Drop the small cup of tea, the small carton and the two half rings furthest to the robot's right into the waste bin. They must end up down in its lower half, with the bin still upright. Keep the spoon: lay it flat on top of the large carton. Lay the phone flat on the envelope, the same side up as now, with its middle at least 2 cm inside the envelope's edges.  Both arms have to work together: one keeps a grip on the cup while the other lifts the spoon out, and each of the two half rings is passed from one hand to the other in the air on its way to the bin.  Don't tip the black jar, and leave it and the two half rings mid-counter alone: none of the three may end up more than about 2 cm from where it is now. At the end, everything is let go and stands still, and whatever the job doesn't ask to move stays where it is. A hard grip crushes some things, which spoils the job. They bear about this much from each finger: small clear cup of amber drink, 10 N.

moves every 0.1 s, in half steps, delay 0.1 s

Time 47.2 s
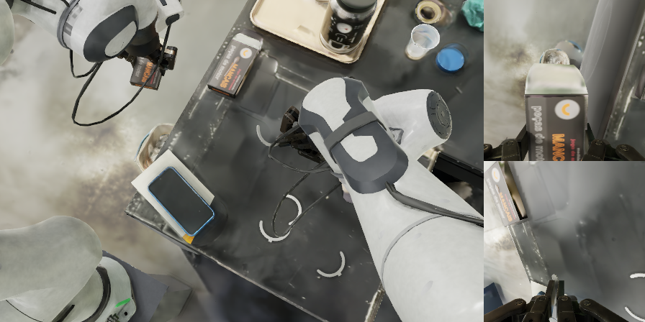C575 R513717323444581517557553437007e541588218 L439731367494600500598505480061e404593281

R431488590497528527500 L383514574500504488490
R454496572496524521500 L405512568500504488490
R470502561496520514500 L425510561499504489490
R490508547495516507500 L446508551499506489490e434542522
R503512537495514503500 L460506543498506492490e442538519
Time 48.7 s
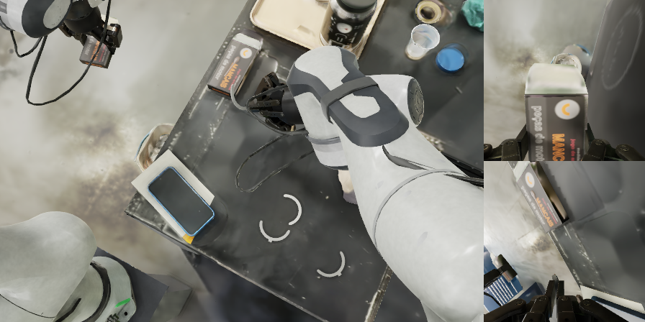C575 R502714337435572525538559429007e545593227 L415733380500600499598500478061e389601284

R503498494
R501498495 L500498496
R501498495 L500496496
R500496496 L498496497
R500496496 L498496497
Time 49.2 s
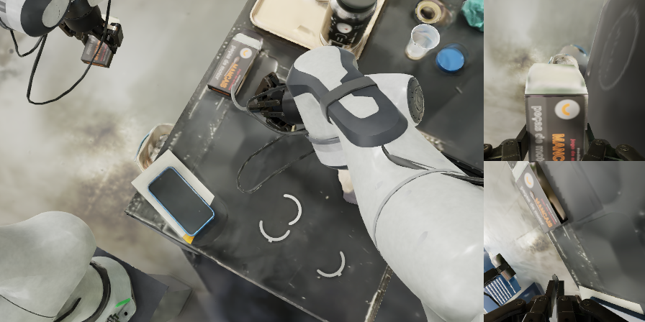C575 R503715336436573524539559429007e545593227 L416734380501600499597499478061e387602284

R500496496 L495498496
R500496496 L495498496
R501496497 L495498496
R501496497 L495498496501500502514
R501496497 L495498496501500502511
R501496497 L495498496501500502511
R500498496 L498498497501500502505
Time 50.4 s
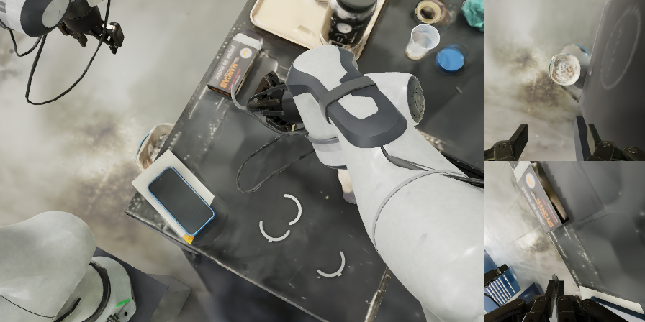C575 R503714337436573525539559429007e544593227 L415733379500600499597500477071e388601284

R500502496
hold
hold
hold
L518490492499500494500
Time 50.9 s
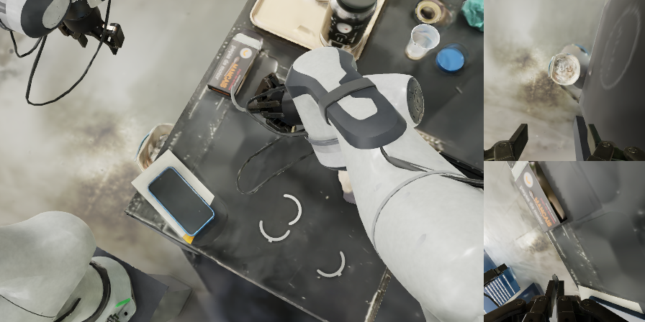C575 R502714336436573524540558429007e544593226 L415733379500600499597500477071e388601283

L536480482496502489500
L575458462493504476500
L605438442489506465500
L628422425485508458500
L635414414481510455500
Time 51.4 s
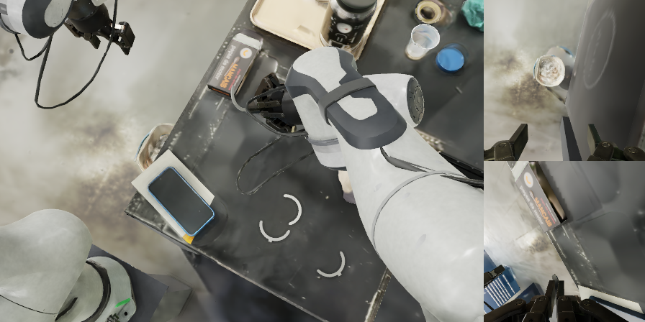C575 R502714336436573524540558429007e544593226 L429726374514599497596485476071e386599279

L641412408479510452500e452502449
L646412410480512449500e439518457
L655410412482512444500
L663404414480512437500
L667398414480512433500
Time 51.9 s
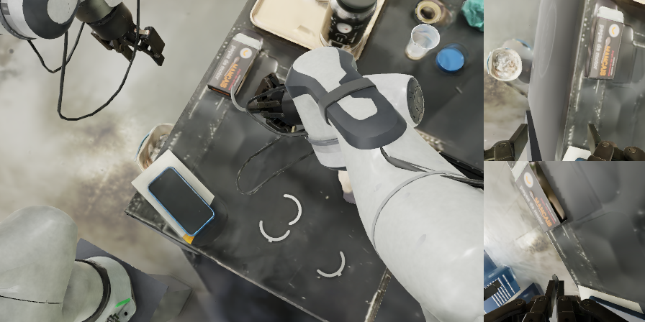C575 R502714336436573524540558429007e544593226 L451713360534593487589464473071e383597271

L669392413479512431500
L666410415480510437500
L660432418482510444500
L639468430487506457500
L627498444491504468500
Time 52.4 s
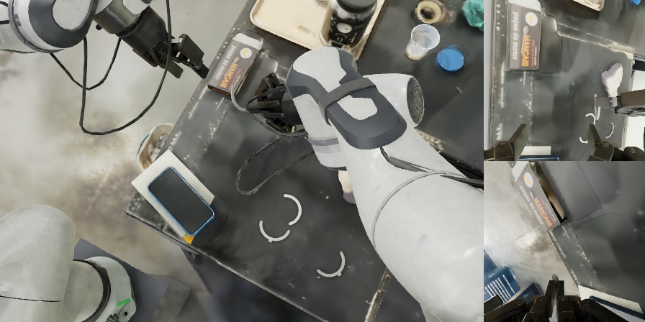C575 R503714336436573524540558429007e544593226 L479702345558578477573438472071e373604272

L604514457492502477500
L585520468490500483500
L568516477489500485500
L559512482490498487500
L546500488490498487500
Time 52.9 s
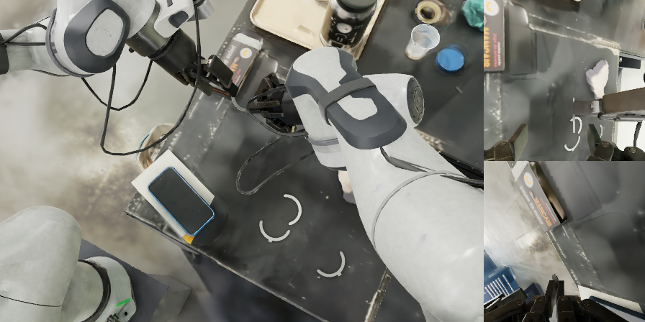C575 R503714336436573524540558429007e544593226 L490708340561576476570435470071e374607278

L536492491490498487500
L530486492490496487500
L527484494490496487500
L527484494490496487500
L527484494490498487500
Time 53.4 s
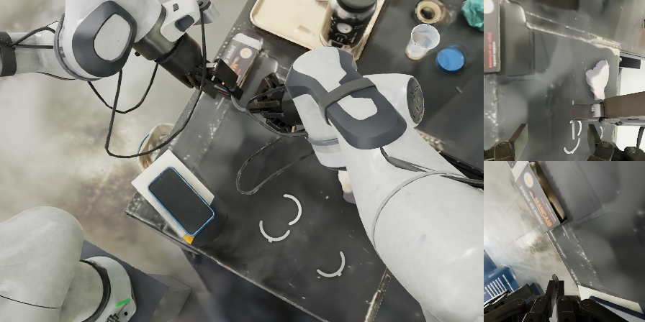C575 R503714336436573524540558429007e544593226 L492709339562575475569434471071e374608280

L525484495493498488500
L521488497495500491500
L513490499497500495500
L506494503
L499496507
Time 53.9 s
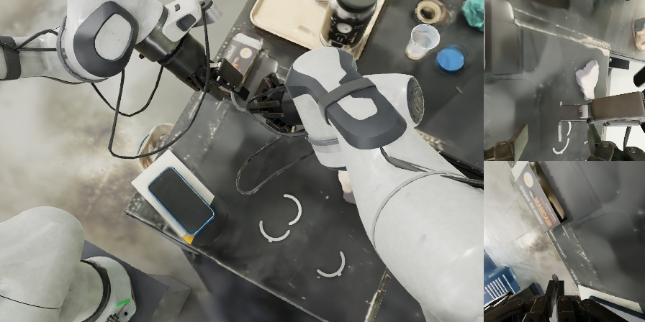C575 R502714336436573524540558429007e544593226 L496707338566570473566429474071e373610281

L497498506
L497500506
L497502502
hold
L497502499
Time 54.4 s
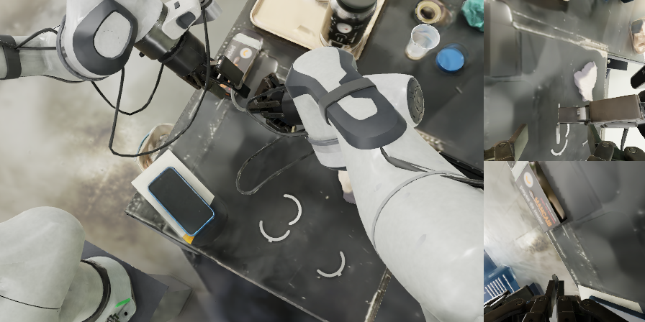C575 R502714336436573524540558429007e544593226 L496707339566570474565429474071e372610281

L495504499
L495504499
L495504499
L495504499501500502460
L495504499501500502460
L495504499501500502460
L495504499501500502460
L495504499501500502462
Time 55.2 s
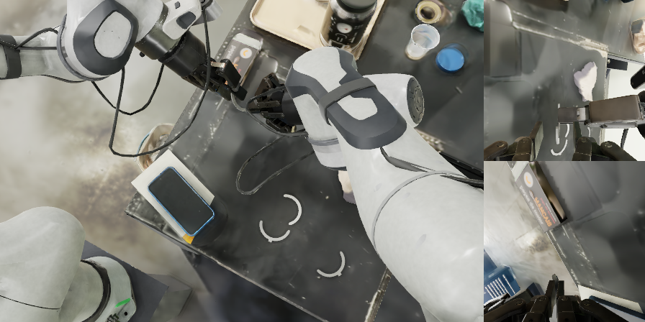C575 R502714336436573524540558429007e544593226 L496707339566570474566429474028e373610281

L495502499501500502473
L496502498501500502487
hold
hold
hold
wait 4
